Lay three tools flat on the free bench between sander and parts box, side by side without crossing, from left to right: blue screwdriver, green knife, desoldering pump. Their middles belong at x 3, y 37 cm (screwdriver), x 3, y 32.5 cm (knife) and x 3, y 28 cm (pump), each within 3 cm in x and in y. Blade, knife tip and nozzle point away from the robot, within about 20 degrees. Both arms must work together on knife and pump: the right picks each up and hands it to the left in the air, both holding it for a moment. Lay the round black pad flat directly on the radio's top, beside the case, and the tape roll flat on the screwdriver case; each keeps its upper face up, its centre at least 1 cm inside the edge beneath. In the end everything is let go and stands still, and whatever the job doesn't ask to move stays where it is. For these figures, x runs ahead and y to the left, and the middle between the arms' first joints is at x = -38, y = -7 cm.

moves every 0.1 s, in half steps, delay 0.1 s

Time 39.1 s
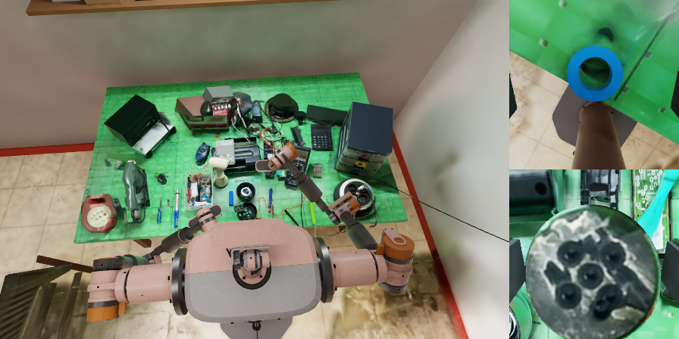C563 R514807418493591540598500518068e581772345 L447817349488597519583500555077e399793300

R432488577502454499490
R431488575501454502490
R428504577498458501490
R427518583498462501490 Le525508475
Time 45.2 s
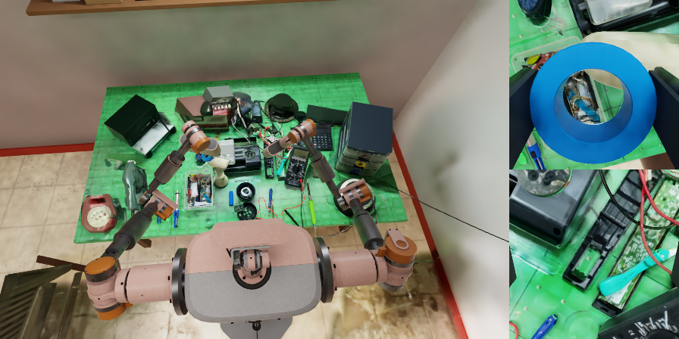C563 R521792427478591535583500555078e591766353 L452769415505597522597501475050e404748352

L535528614500514500490
L540550607500514500490e528430530
L531586573498508501490e520466513
L522610543
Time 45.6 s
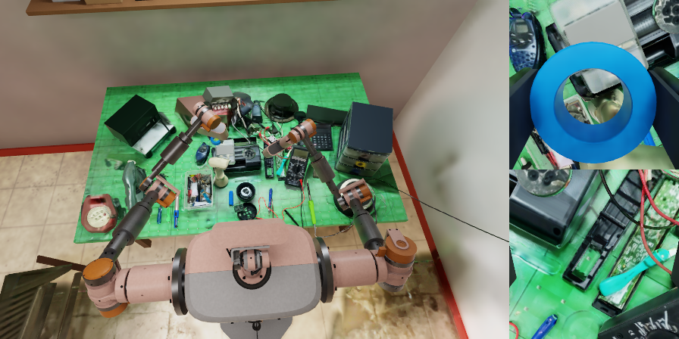C563 R521792427478591535583500555078e591766353 L461779436508597522594500465050e408738357

L517626516
L513632502
L510614496
L505594497e497516492
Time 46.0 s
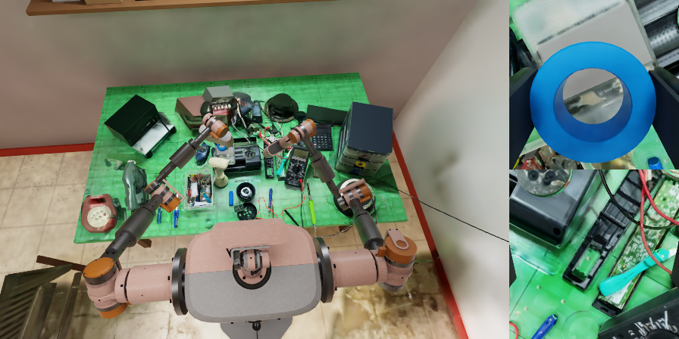C563 R521792427478591535583500555078e591766353 L464807437507598521594500465050e412742355

L503562498e493504500
L497538499
L497518499
L499506498
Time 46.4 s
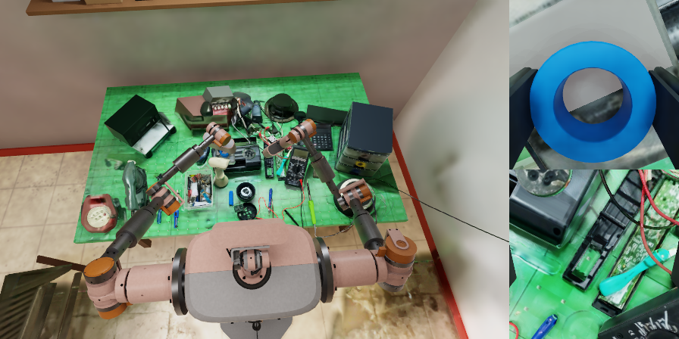C563 R521792427478591535583500555078e591766353 L465813437508598521594500465050e412744355

hold
hold
hold
L500500500500502500520
L500500500500502500521
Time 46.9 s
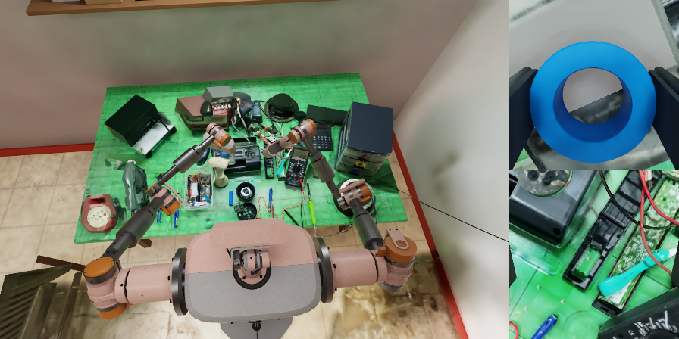C563 R521792427478591535583500555078e591766353 L465813437508598521593500464056e412744354

L500500500500500500514
hold
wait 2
L500444500
L500390500
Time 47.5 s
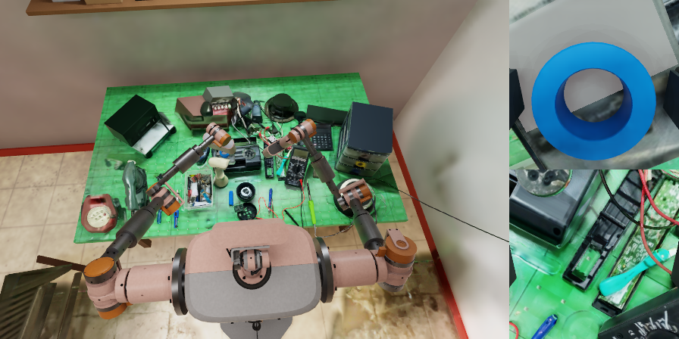C563 R521792427478591535583500555078e591766353 L464811436507598520593501464070e411742355

L503362505
L502362503
L500418504
L500474504
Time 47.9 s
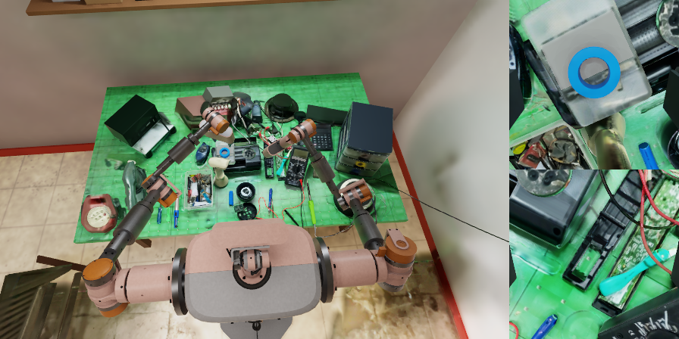C563 R521792427478591535583500555078e591766353 L465785438508597522593501464070e410734358

hold
hold
hold
hold
